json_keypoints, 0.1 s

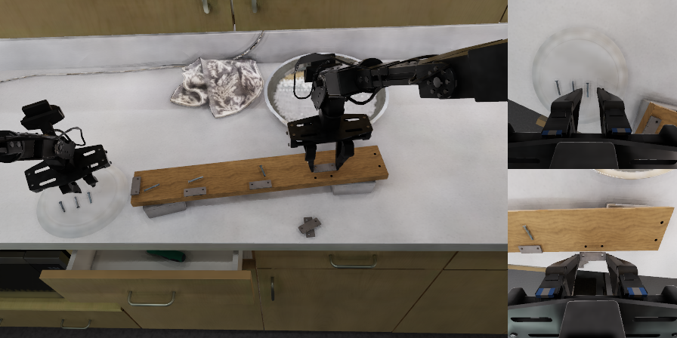R 457 -185 103, -1 1 -100, -3 -100 -1, 45. L 526 325 52, 33 11 -94, 30 -95 0, 25. Camera -6 -18 715, 61 -3 -79, -13 -99 -6
{"right": {"points": [458.5, -185.4, 222.6, 458.2, -151.9, 102.8, 456.5, -217.2, 102.4]}, "left": {"points": [486.0, 312.0, 164.9, 532.8, 303.5, 52.4, 519.4, 346.1, 52.5]}}

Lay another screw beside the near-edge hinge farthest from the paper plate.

{"right": {"points": [458.4, -185.4, 222.6, 458.2, -157.2, 102.8, 456.6, -211.9, 102.4]}, "left": {"points": [484.0, 314.8, 152.8, 530.9, 306.4, 40.3, 516.6, 349.6, 40.3]}}
